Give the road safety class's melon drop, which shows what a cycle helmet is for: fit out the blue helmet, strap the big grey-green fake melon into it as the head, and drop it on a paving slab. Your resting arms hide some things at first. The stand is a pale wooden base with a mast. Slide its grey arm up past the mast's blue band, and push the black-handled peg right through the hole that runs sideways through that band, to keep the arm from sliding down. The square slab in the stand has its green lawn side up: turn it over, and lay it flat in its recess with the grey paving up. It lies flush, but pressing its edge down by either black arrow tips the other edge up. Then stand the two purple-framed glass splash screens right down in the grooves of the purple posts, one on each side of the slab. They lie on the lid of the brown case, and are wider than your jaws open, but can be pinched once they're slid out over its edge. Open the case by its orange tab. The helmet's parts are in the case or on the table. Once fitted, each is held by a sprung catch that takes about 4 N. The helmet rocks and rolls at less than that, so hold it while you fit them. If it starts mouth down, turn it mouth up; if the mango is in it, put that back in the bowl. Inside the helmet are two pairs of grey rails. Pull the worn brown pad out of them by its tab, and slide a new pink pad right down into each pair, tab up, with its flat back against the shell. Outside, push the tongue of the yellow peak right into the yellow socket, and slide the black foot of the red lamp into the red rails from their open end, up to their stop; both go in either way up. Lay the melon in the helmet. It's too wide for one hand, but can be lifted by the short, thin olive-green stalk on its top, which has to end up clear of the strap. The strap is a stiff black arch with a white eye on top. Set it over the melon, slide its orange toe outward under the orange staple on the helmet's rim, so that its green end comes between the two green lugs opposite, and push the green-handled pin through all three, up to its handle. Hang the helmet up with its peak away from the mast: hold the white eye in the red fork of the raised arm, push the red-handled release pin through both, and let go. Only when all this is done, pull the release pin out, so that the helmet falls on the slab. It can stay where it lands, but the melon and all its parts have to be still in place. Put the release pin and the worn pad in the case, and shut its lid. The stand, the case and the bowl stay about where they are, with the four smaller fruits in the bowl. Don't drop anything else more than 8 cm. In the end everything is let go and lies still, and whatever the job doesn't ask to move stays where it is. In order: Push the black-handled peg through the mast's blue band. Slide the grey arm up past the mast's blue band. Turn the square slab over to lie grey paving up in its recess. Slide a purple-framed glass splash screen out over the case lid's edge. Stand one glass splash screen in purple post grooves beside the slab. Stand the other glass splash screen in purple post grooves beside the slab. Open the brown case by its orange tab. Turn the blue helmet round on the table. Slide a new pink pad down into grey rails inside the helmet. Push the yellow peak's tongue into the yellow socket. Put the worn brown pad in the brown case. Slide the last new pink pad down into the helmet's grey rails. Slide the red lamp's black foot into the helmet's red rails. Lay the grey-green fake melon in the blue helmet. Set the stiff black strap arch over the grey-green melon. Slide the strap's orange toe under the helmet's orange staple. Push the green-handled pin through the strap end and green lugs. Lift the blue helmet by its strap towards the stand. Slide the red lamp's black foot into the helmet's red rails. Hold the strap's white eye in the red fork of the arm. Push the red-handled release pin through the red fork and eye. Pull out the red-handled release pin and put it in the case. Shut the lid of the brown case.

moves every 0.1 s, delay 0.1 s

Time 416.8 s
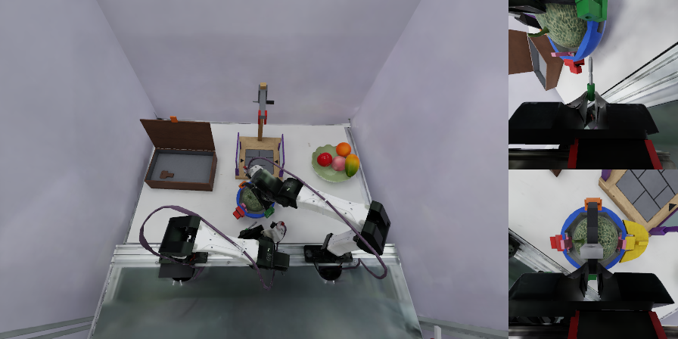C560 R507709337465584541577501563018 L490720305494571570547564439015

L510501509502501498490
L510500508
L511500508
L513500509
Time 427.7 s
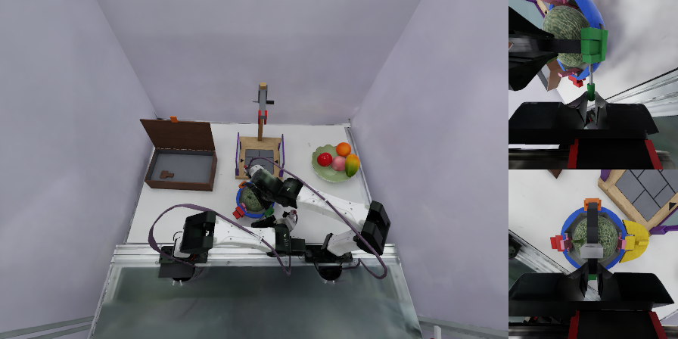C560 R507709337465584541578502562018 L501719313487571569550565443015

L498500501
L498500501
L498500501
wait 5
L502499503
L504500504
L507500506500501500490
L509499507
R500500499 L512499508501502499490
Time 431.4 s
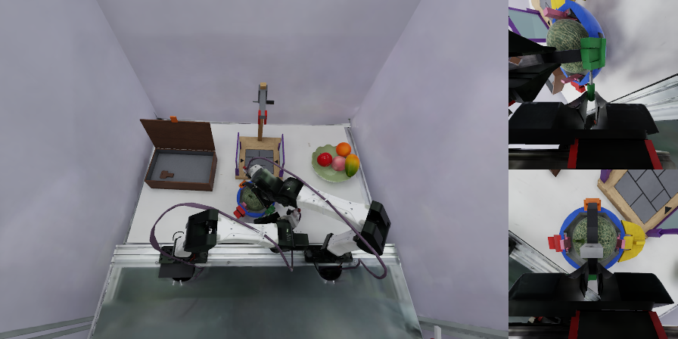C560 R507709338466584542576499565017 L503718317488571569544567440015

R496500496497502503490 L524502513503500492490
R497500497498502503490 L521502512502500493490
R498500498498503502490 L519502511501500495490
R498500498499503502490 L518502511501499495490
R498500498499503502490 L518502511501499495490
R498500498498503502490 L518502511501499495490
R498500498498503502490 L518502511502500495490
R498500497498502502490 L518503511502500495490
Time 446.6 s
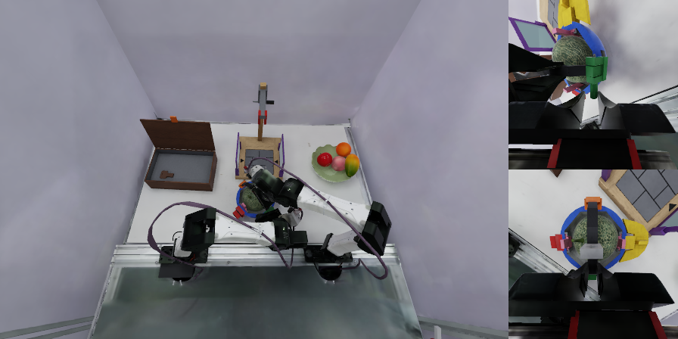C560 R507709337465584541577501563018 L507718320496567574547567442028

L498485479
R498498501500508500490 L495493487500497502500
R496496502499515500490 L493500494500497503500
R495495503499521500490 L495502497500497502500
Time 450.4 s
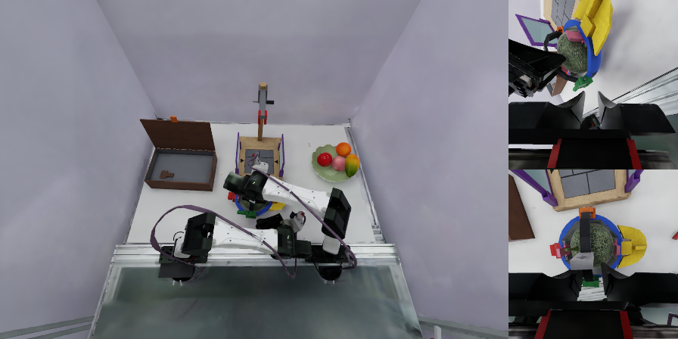C560 R501708342511584552598501479039 L507713314495567574548567443028

R497470479
R514475487500496500500
R532481497500494498500
R544485504501492498500
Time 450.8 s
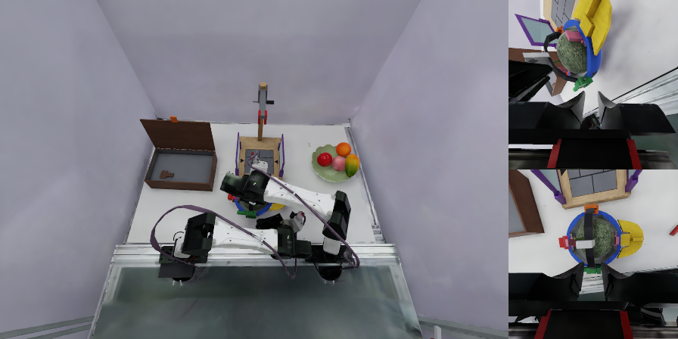C560 R500699338507584553598504481039 L507713314495567574548567443028

R548487509501490497500
R544490512501488498500
R537494512501486498500
R535496511501485498500
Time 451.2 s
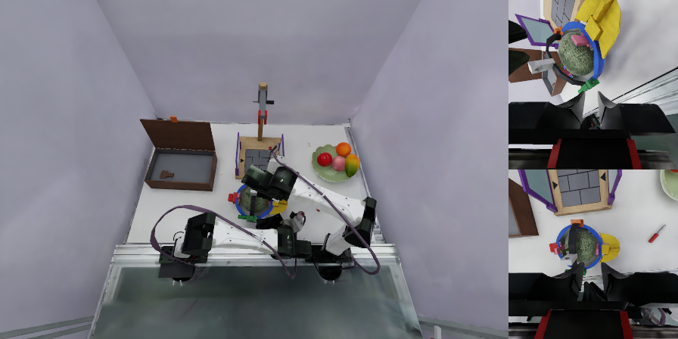C560 R518691340505582557599504486039 L507713314495567574548567443028

R533495510500484498500
R532495510500484499500
R530495510500484499500 L499486504502499496512
R528496510500483499500 L498471507504498491512
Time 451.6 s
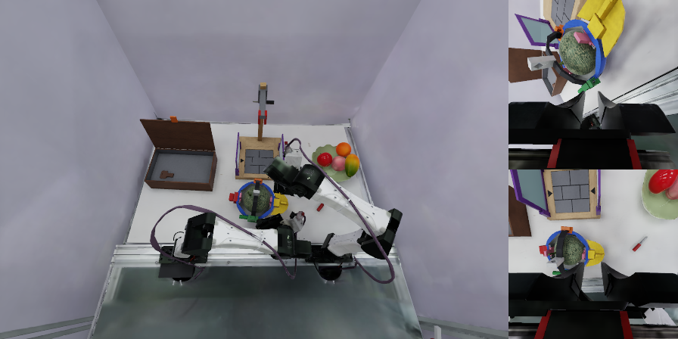C560 R530687343502581559600503493039 L507713314495567574548567443029

R527496510500482499500 L496457510506497487509
R516500508499484499500 L496456511506497487500
R517499509499483499500 L494454514508496485500
R519498510500483500500 L493458516510495485500
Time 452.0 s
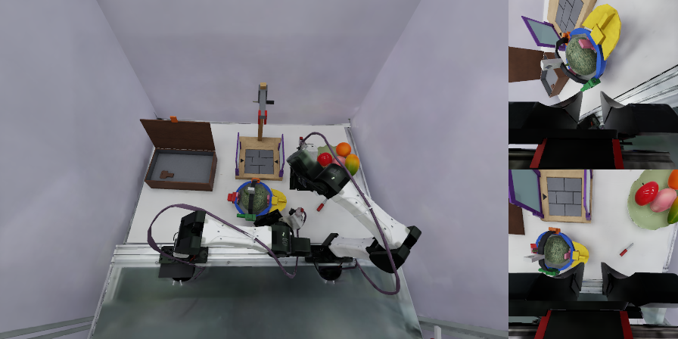C560 R542683345498579561600502501039 L507705314501567575555562444039

R525496513500483500500 L492460517511494485500
R515498510500485501500 L492461521513492481500
R499501507500485501500 L491464524515491477500
R487505506500487501500 L491471527516490474500
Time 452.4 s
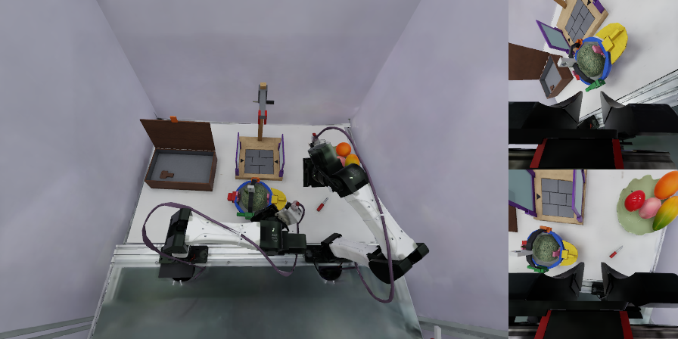C560 R553680347496579561600501506039 L506695316508562578564557448039

R485507506500489502500 L491480528517490473500
R486506507500492502500 L494489528517489472500
R486506507500493503500 L497495527517489470500
R488505507500495502500 L499500527517489469500
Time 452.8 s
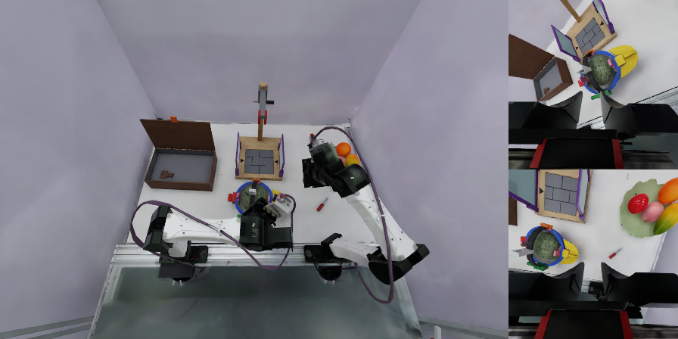C560 R552681347492580560599500513039 L502691322515551585578547458039

R491505506500497502500 L500503527517489467500
R495503504 L501509527517489467500
R498501502 L501513526516490468500
L503509521513491474500
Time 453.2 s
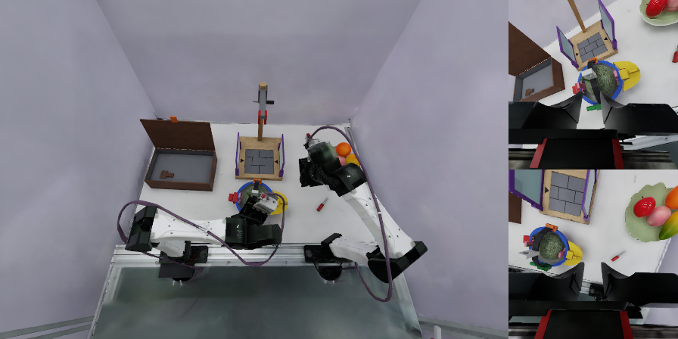C560 R549682348488580559599502517039 L500696328520536591590530468039

L504506517511492477500
L505502514510493480500
L501505513509493483500
L497506512507493487500
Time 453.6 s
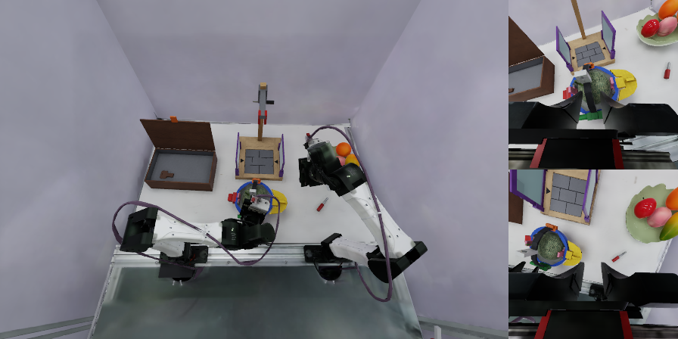C560 R549682349487579560598503517039 L501702332522526594595516473039

L497503511506494488500
L497504510505494490500
L495507509505495492500
L495508508505495493500
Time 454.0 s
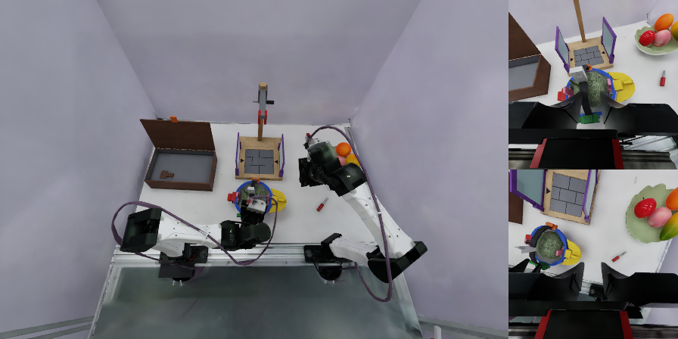C560 R549682349487579560598503517039 L502703333523520595597508475039

L494510508504495494500
L494509507504495495500
L495506507503495496500
L494506506502496498500
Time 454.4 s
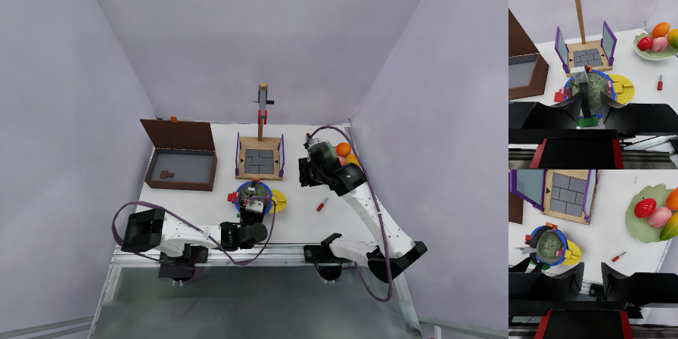C560 R549682349487579560598503517039 L502705334522516596597503477039

L494506505501496499500
L493507505501496500500
L493507504501497501500
L494507504501497501500
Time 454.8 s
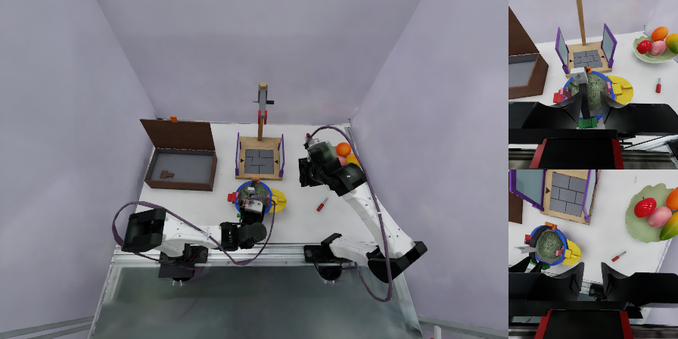C560 R549682348488579559599503517039 L502704335522515597598501478039

L496507502
L498506501
L498506500500500503500
L499506499499501503500
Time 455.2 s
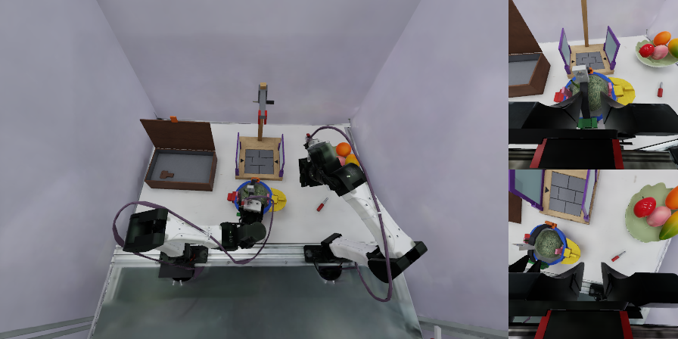C560 R549682348488580559599502517039 L501704336519513597598500481039

L499506499499501503500
L500506499499502503500
L500506499499502503500
L500506499499502503500
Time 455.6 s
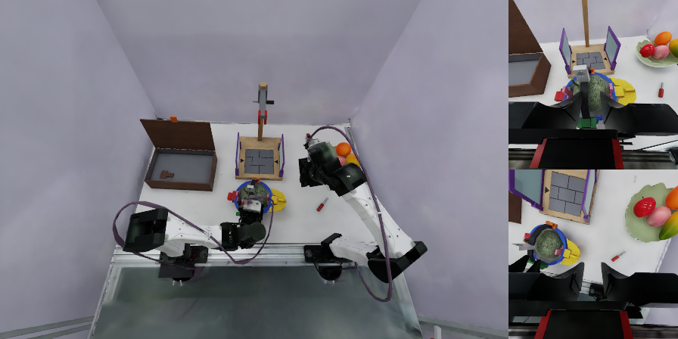C560 R549682348488580559599502517039 L501704336518513597598500482039

L500505499499501503500
L500505499
L500505499
L500505499
L501505499
L501505499
L499505500498502500518
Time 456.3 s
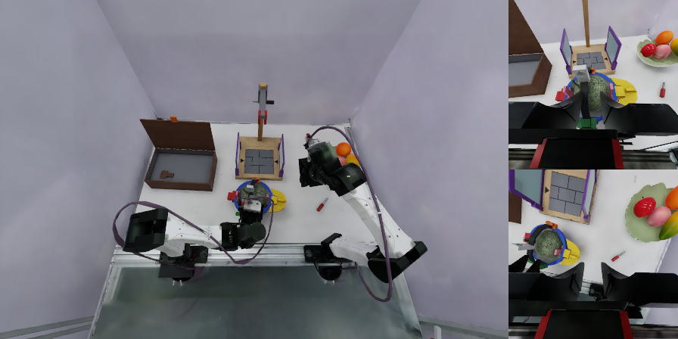C560 R549682348488580559599502517039 L500705336518513598598501482039

L497506500498502499518
L496506501498501498514
L496506502498501496500
L498506503497502494500
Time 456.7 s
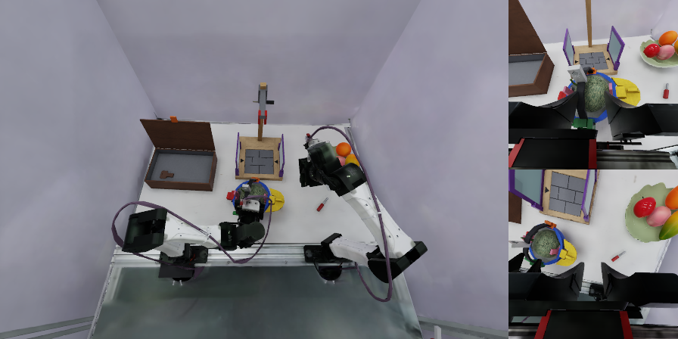C560 R549682348488580559599502517039 L498705337516512598599502484057

L499506504497503492500
L503506502496504492500
L507506502496506492500
L509507502496507492500
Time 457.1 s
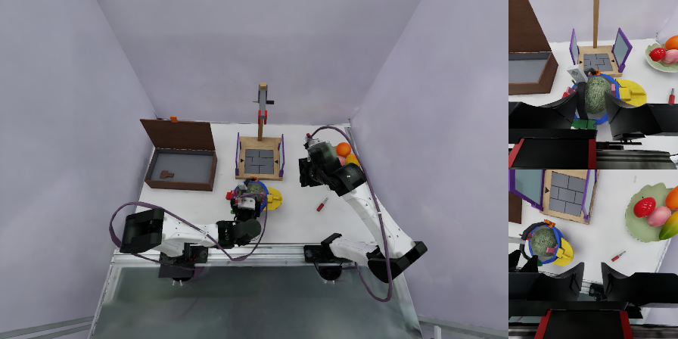C560 R549682348488580559599502517039 L495705339512512599599499488057

L509507504496507491500
L509508503496507492500
L512509500496509494500
L515509497496510496500
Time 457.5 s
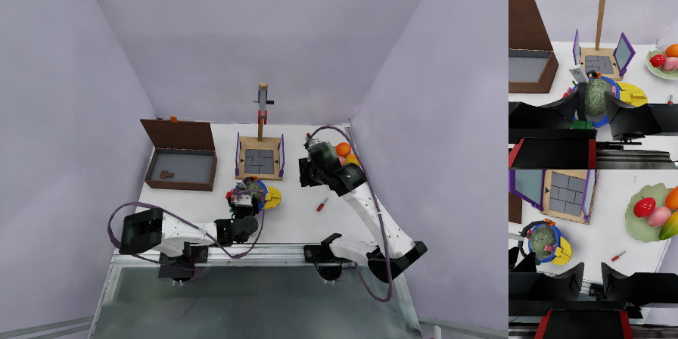C560 R549682348488580559599502517039 L493705342509511599599493491057

L516509495495511497500
L517510494495511498500
L516510494495511499500
L516510494495511499500
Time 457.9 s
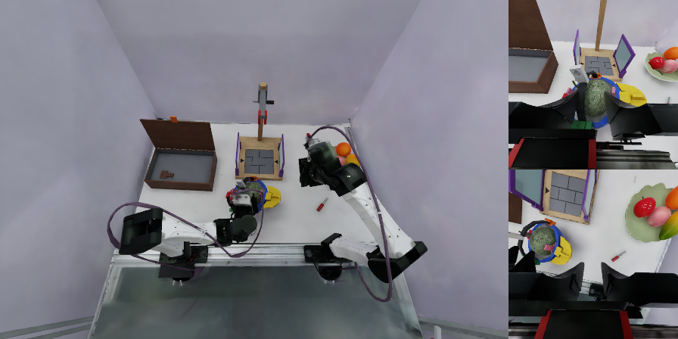C560 R549682348488579559599502517039 L493705342509510599599492492057

L516510494495511499500
L516510494496511499500
L515510494496510499500
L515510494496510499500
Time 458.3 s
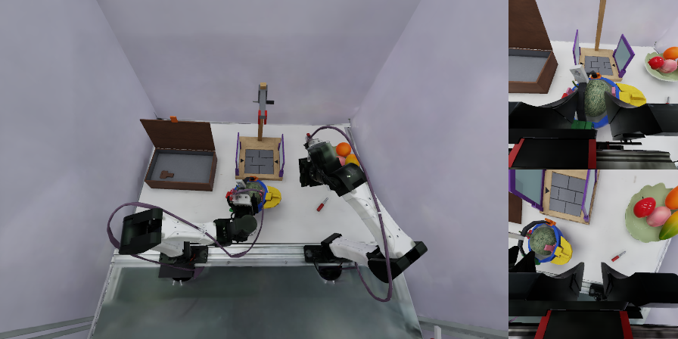C560 R549682348488579559599502517039 L493704342510510599599491491057

L515510494496510499500
L515510494496510499500
L515507494496510499500
L515503494496510499500
L514500491496510499500
L513497488496510499500
L512496481496509499500
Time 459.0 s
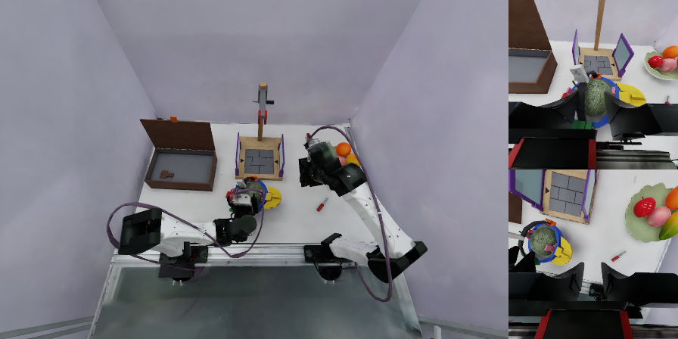C560 R549682348488579559599502517039 L493705342511511599599492490057

L511494478496508497500
L512492476497507496500
L510491482498505495500
L509489485498503493500
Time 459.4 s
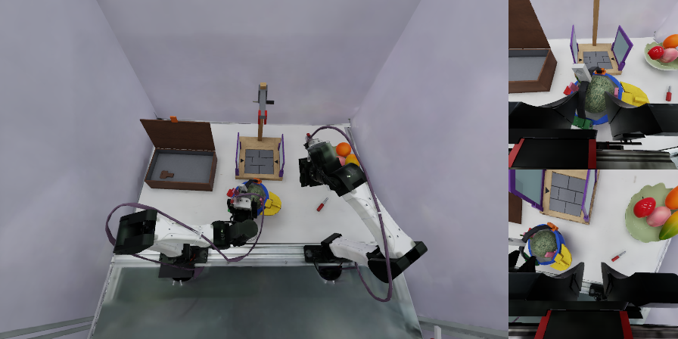C560 R549682348488579559599502517039 L492706337515514598599497486057

L510486487498503491500
L511485485498503490500
L512483485499503490500
L511483485499503490500
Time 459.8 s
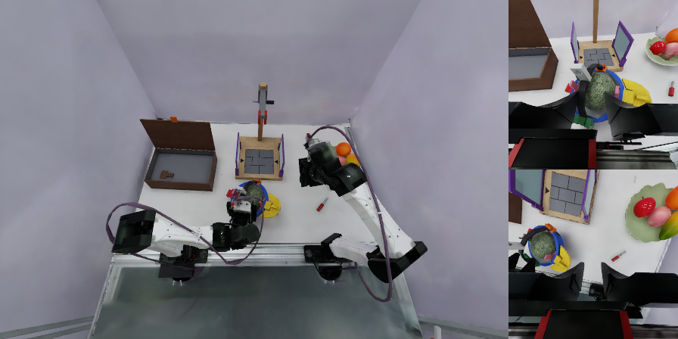C560 R549682348488579559599502517039 L492707334515516598599500485057

L511482486499502489500
L510481490499501489500
L510480492500501488500
L510479495500500488500
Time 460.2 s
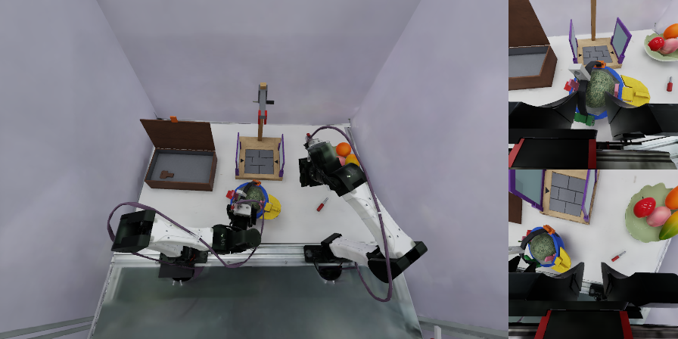C560 R549682348488579560599502517039 L492708332516517597599500483057

L511479495500501489500
L510479496500500489500
L511478496501501489500
L510479496501500489500
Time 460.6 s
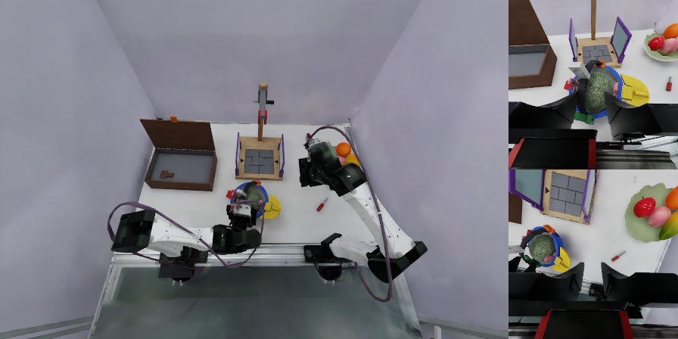C560 R549682348488579560599502517039 L493707331517517597598498483057

L506484498501500492500
L504489500501499494500
L501495501501499497500
L499498501
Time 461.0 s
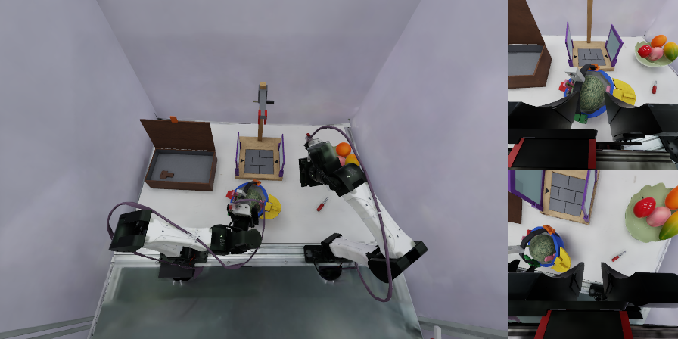C560 R549682348488579560599502517039 L495703330519516597598491482057

hold
L498500501
L498501501
L498502500
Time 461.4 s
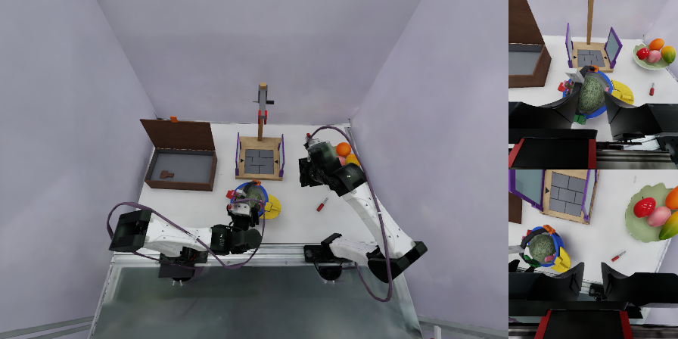C560 R549682348488579560599502517039 L495702331519514597598489483057

L498502500
L498502500
L498503500
L499503500
L499503500
L499503500
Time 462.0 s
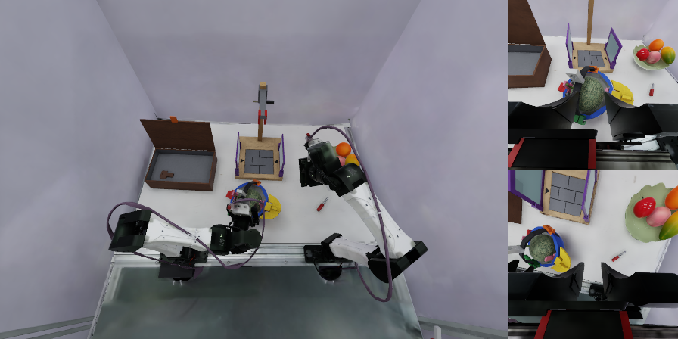C560 R549682348488579560599502517039 L495702331519514597598489483057

L499503500
L499503500
L499503500
L499503500
L491504500502504497506
L483506501505508492506
L478505501507512487505
L485494501507515481500
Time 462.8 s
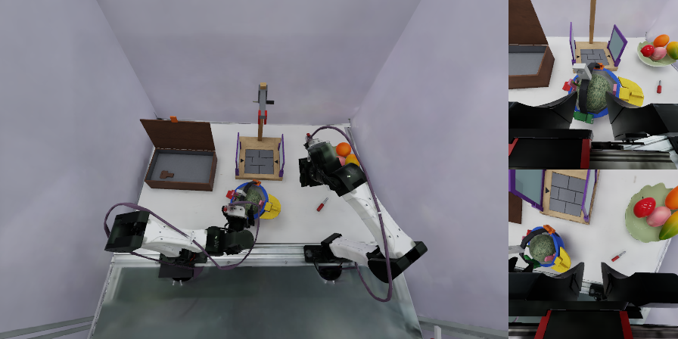C560 R549682348488579560599502517039 L489707331521512597598492480063

L501484500506513482500
L507482503505512484500
L509486506505510486500
L509494508503509490500
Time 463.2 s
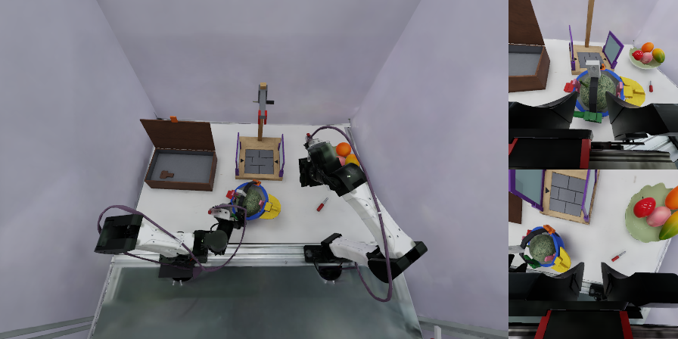C560 R549682348488579560599502517039 L484707331530504595594482471063

L510498508503508492500
L515496507502507494500
L514496504501507495500
L513496503501506495500
